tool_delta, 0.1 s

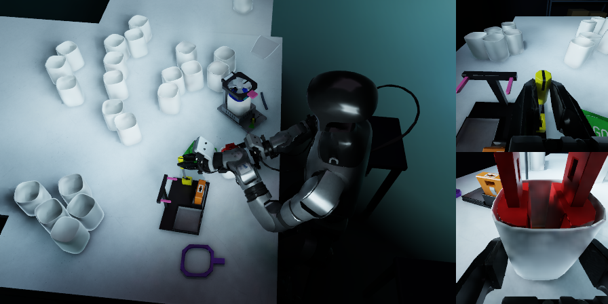R 22 1051 677, -92 31 -25, -26 0 97, 72. L -132 951 614, -96 26 14, 14 -1 99, 16. Camera 1090, 0 83 56, 100 0 0

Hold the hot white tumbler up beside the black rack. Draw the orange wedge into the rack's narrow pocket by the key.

R500500500500500500488 L499505497498501501485
